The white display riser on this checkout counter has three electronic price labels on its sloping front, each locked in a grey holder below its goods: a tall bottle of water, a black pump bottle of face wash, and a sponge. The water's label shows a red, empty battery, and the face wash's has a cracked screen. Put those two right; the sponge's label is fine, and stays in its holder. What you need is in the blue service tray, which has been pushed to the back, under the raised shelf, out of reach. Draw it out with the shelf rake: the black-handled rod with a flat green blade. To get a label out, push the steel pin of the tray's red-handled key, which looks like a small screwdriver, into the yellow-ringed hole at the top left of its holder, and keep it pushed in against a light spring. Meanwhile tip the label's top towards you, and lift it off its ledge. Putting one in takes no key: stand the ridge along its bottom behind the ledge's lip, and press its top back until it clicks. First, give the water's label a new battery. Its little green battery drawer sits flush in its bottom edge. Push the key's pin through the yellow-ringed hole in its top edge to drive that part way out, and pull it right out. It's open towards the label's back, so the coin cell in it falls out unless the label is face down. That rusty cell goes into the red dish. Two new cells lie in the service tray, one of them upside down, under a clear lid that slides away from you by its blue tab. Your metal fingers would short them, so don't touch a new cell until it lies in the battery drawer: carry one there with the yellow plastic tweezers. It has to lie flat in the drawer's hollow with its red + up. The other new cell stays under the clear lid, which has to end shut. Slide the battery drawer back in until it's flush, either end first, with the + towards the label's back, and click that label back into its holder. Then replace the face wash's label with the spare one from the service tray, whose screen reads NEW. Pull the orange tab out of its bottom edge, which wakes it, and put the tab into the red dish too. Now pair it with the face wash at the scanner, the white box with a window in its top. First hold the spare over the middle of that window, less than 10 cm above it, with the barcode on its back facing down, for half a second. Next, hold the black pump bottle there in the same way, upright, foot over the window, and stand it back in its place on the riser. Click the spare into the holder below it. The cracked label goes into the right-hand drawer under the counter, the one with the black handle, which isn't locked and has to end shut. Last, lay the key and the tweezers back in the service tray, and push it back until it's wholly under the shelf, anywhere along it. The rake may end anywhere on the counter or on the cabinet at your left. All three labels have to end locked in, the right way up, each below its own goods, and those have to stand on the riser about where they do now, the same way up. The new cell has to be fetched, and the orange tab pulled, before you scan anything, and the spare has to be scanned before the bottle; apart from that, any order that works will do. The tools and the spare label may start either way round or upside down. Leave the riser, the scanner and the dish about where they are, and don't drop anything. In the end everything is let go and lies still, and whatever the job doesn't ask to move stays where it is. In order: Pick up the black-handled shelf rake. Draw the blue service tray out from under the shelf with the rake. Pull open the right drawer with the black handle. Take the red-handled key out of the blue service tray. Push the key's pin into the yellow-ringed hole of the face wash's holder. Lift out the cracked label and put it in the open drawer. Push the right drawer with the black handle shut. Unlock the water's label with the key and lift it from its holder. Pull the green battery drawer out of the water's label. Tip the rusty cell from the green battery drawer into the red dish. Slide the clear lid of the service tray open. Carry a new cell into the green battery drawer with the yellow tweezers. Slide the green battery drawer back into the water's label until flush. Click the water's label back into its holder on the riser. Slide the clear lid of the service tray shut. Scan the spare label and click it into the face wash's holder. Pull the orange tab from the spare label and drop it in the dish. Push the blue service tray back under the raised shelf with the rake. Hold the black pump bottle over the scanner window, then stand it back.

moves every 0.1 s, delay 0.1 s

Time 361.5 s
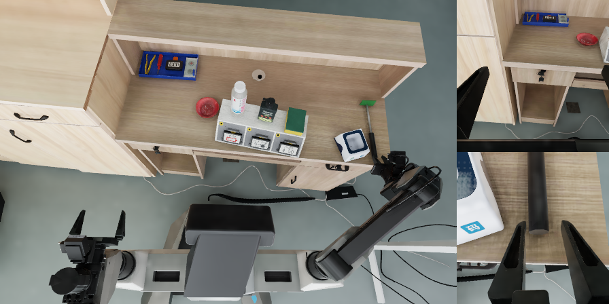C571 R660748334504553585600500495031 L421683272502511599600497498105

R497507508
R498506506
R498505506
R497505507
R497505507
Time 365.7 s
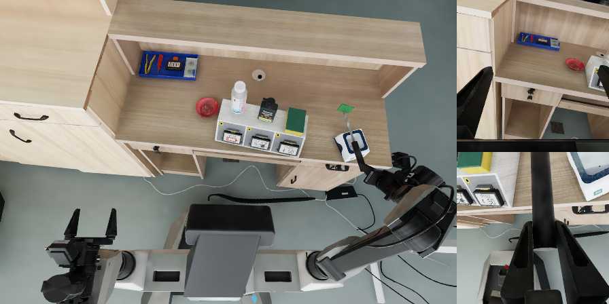C571 R619705312475562574591541497020 L420674272501499600599484499098

R480475489500499504490 L499492541482497474495
R475470487500499505490 L500486546482497469500
R475468487501499504490 L502481551484496466494
R474469487501498504490 L504482555484496466494
R473470486500498505490 L506484558484496465500
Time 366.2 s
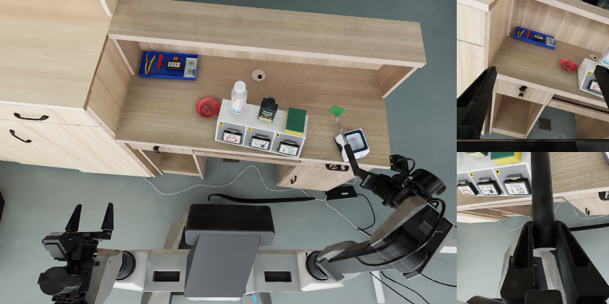C571 R607696305467562571586550496020 L420671276501504600596471501089

R484479493 L506489554485497470500
R483480493501499502490 L511490558485498469495
R476478491500499505490 L515492561485497469495
R469474488499499507490 L519493564485497468500
R481481494 L520498559485498473500
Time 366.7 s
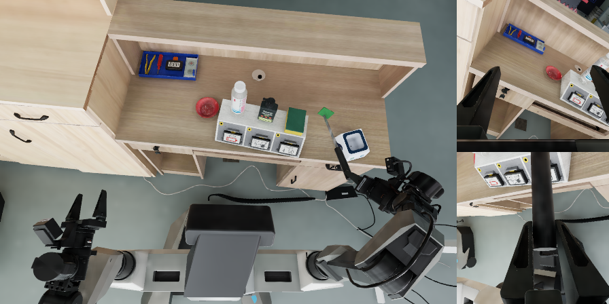C571 R596687300460561568580560494020 L419665282500507600588452503083

R479483495501498502490 L526500562485498472495
R473482494499498506490 L532502564485499472495
R466479491499497507490 L537503567485499471500
R464480493500497507490 L544506569485499471494
R476487496501498503490 L541509562486499476494
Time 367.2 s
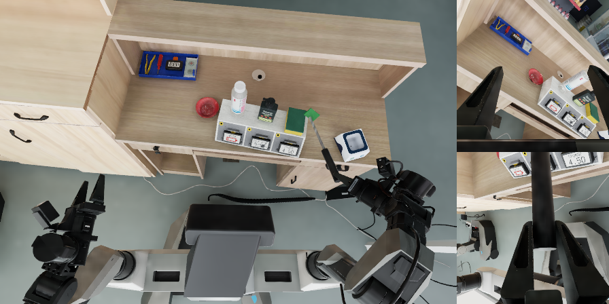C571 R584680297451558565572569491020 L422660291501510599576435506077

R475488497501497503490 L548512564486499475500
R483492498501498503490 L545515557487500479500
R475489497502496504490 L550516558487500479500
R484492498501499503490 L545519551487500483495
R475490498502496505490 L553522551487500482495
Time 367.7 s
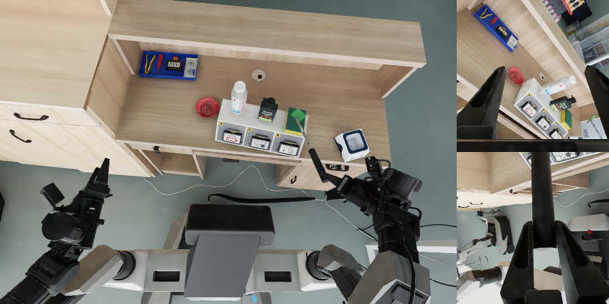C571 R573677296446556563565575490020 L428657300503513599562422508072

R468491500499498508490 L560524551487500482500
R474492499501496505490 L554526544488501486500
R472491498502495505490 L560528544488501485500
R468493502499497508490 L566531542488501485495
R474494500501496506490 L558531535488501489495
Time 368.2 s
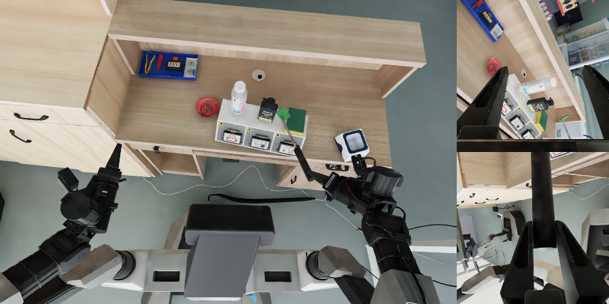C571 R564675297440552561557581487020 L436656307505515599548413511069

R472495500500495506490 L563534534488502489500
R468496504498498509490 L568536533489502489500
R474496502500496506490 L558536527489502493500
R487499498501496502490 L548535522490502497500
R483499503499498505490 L551537519490502497495
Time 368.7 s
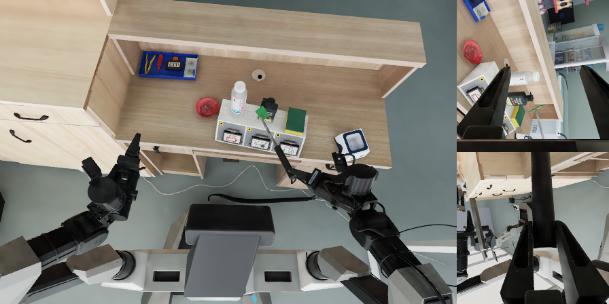C571 R550674298431546556547587486020 L450656314509517598529405514064

R471498508498499509490 L554539516491502497495
R461501508497497510490 L557541514491503497500
R473502503498497506490 L545540511491503501500
R473503504498496506490 L546541508491503501500
R469501508498498509490 L549541506492502500500
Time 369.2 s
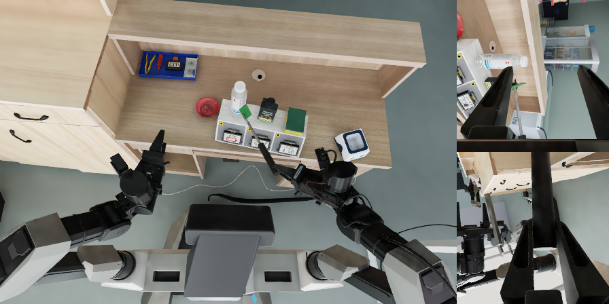C571 R539674300426540553537591483020 L464659317513519597515403517060

R461502510497498511490 L554544505492503500500
R474505504497498506490 L541542504493503503500
R474505504497497506490 L540543501493502504492
R469501508497498509490 L544545498493502502492
R464501510498498510490 L550546496493503501495
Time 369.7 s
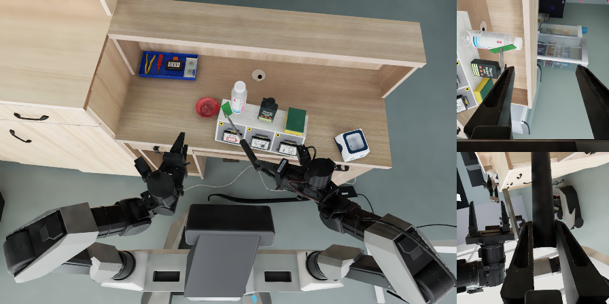C571 R525674304419530550522595479020 L479661316516519597500402519055

R474504507498498506490 L539546498493503505500
R478504506498498505490 L534543497494503506500
R481501506499499505490 L531542496494502506500
R481499506500500505490 L531542495494502506500
R484500505499500504490 L528544496495502507500
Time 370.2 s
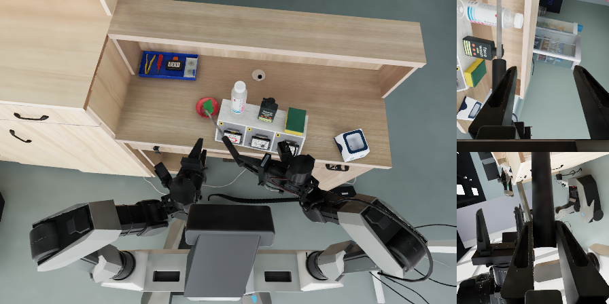C571 R514676307415523548512596475020 L491664314520519596491403522052

R487498504499499504490 L524543497495502508500
R490498504500500503490 L522542498495502508500
R492497505501500503490 L521541498495502508500
R492497504501500503490 L521541498495502509500
R492496504501500503490 L520541498495502509500
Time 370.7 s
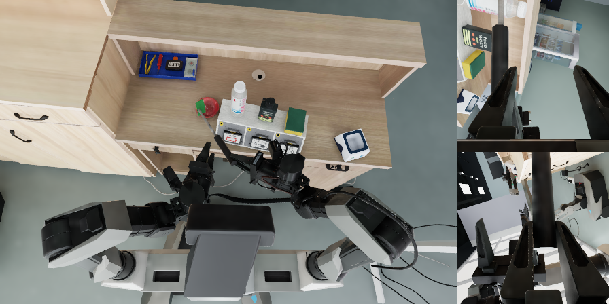C571 R508677308414521547508596473020 L495666312522520596488403523052

R492496503500500503490 L520541498495501508500
R495496503 L517541498496501509500
R498496503 L515541499496502510500
R500495503 L513540500495502511500
R500494503 L513540500495501511500
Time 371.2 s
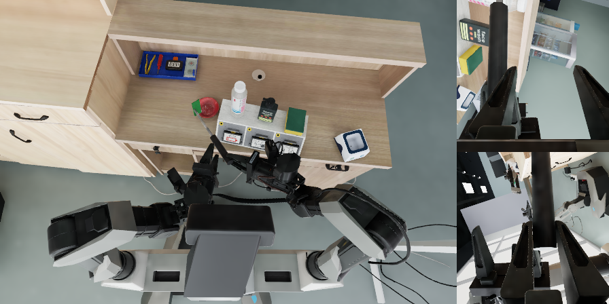C571 R506677309413520546507596472020 L498666311522519596485404523052

R500494503 L512540500496501511500
R500494502 L513538500496502510500
R501496502 L511535500496502509500
R501498501 L507526500497501507500
R500498501 L504518500498500505500
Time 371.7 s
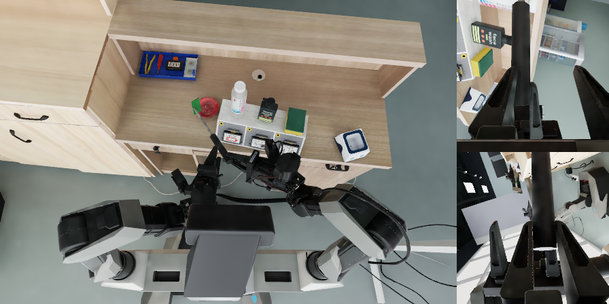C571 R506676309413519546506596472020 L500672311521522595491404525052

L502510500499500503500
L502506500
L501503500
hold
hold
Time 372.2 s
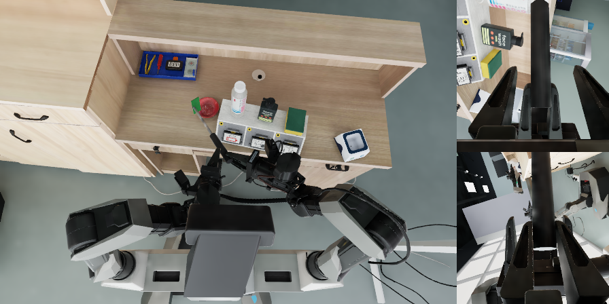C571 R506676309413518546506596473020 L501676311521524595494404526052

hold
L500503508500500500488
L499506514500500500488
L497507517499499500493
L497506514
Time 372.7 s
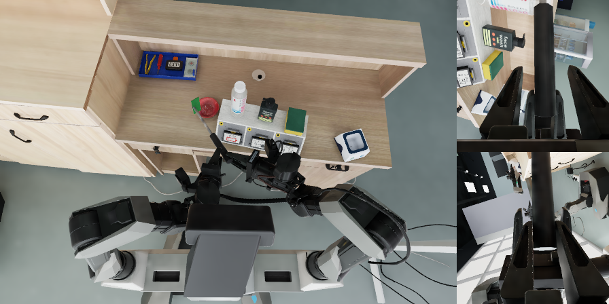C571 R506676309413518546506596473020 L501678314521525594495404527041

L498503512
L499502509
L499501509
L501500509
L501501509
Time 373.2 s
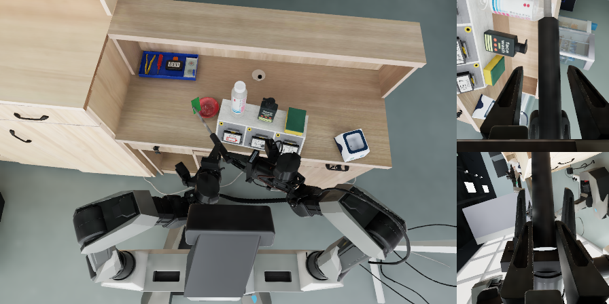C571 R506676309413518546506596473020 L500680318521526594495404528041

L501501509
L500500506501500499460
L499499504501500499460
L499499502500500500474
L500500501500500500481
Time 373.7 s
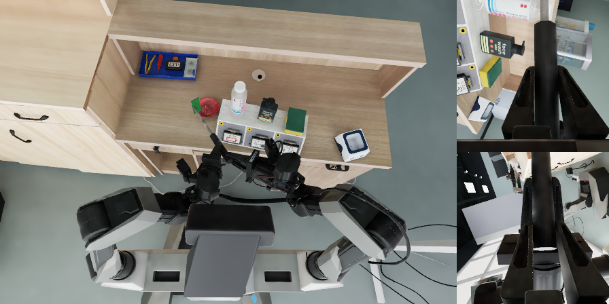C571 R506676309413518546506596473020 L501679320521525595494404527020

L499500501500500500481
L499500501500500500481
hold
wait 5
R500500500500500500521
R500500500500500500521
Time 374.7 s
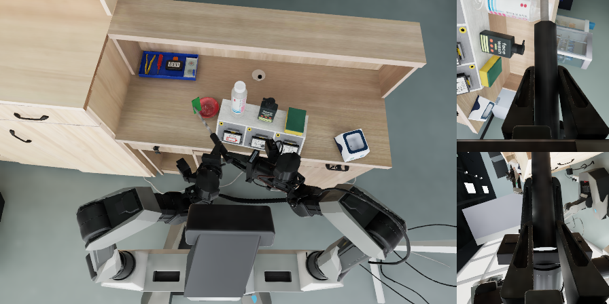C571 R506676310413518547506596473021 L501679321522525594494404527020

R500500500500500500518
R500503499 L502499499
R500503499 L502500499
R500503499
hold
R514500495
R528499489
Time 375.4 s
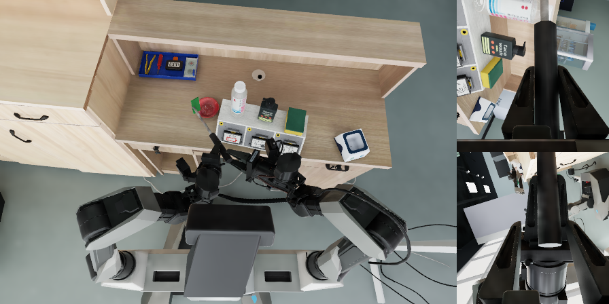C571 R506675309413518546505596473040 L501680321521525594495404527020

R538496487500502500500
R528495492
R527501500500504499500 L494505506499503504490
R530510506499506498500 L487510514498505509490
R536516509497508497500 L479514520497504512490
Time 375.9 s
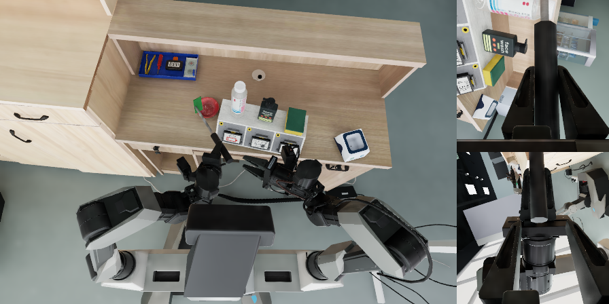C571 R519676305414519548506596471040 L501681322524527593499404528020

R525511506498505498500 L483509515498502508490
R525511508499505498500 L484507514499502507490
R529515509498506498500 L484510516498504509490
R535521511496508497500 L479513520497504511490
R524516508497506497500 L484509515498502507490
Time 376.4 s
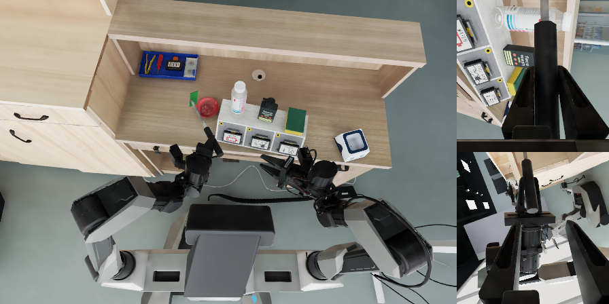C571 R531682308419523554506595468040 L495686328526533591515406530020

R524516509497506497500 L484507515499503507490
R529517509497506498500 L484509517499505510490
R536522511496508497500 L479512522498504511490
R525517508497507497500 L485507516499502507490
R525516508497507498496 L486507516499502506490
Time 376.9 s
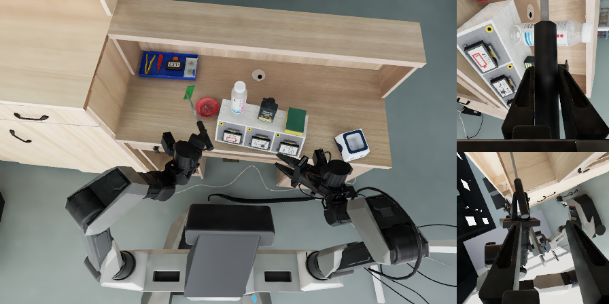C571 R545690312426530560507593463040 L487692336528541587534411530020

R528518508497506498500 L485510517498505509490
R535523510495508497500 L480513522498504511490
R525517507496506498500 L484508516499502507490
R524518506496506498500 L486508515499502507490
R528521506496506498500 L485510517498505509490
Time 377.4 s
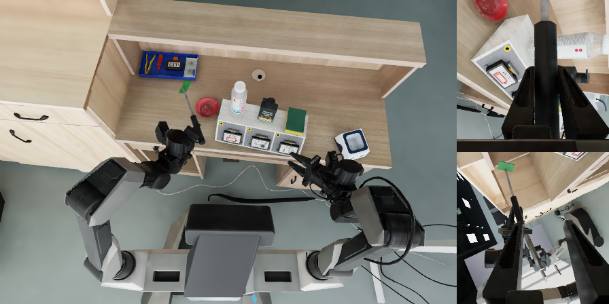C571 R557697315433534566506591459036 L482697343529547584549418529020

R534525507496507497500 L481511522498505510490
R524518505496506498500 L484508516499502507490
R524519505496506499500 L485507515499502507490
R527521505497506498500 L485509517498504509490
R534527506496507497500 L480510522498504510490
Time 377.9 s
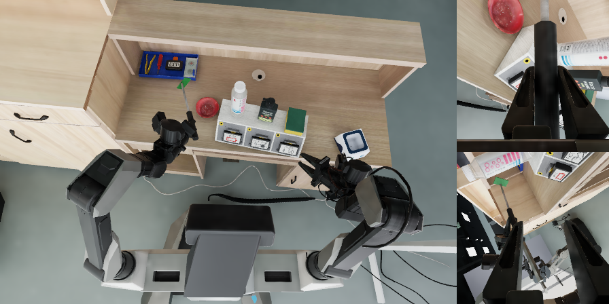C571 R568705317440540569506589454036 L476702350528554580563427526020

R523520504496505499500 L485508516499502507490
R523520504496506499500 L486508515499503507490
R526523504497506498500 L485510517498505509490
R532527504496507498500 L480510522498505510490
R522520502496505499500 L484507516499502507490
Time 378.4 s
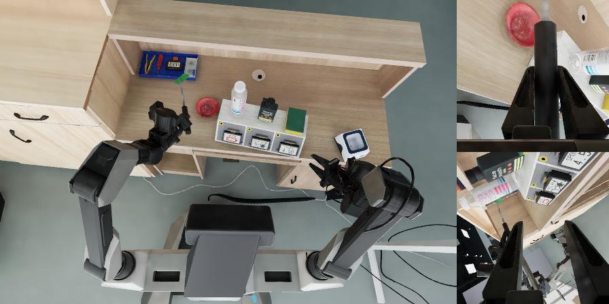C571 R581715319448545573505587450036 L470708358526560575576439522020

R522521502497505499495 L485507515499502507490
R525524502497505498495 L484510517498505510490
R531530502496507498500 L481510522499505510490
R521522501497505500500 L485507516499502506490
R520523500497505499500 L486509515498503507490
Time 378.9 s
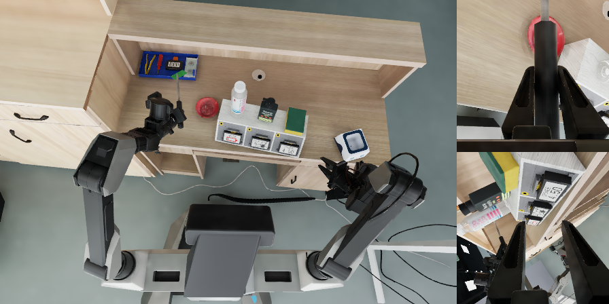C571 R592724320456549575503584446032 L463713365522566572586452517020

R524525500497505498500 L485510517498505509490
R529530500496506498500 L480509522499505510490
R521523499496505499500 L484507515499503507490
R520524498496505500500 L485508515499503507490
R524527499497505499500 L485511517498505509490
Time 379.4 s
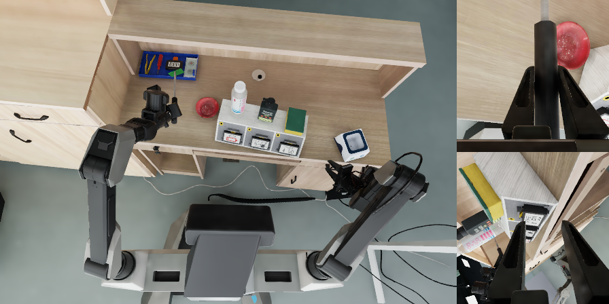C571 R602734321462553576502582443032 L457718372518571568593465511020

R529532499496507498500 L481510521499505510490
R519524498496505499500 L485507515499502507490
R518523498497504499500 L485508514499502507490
R523526499497505498500 L483510517498505509490
R529531498497507498500 L479510522499505511490
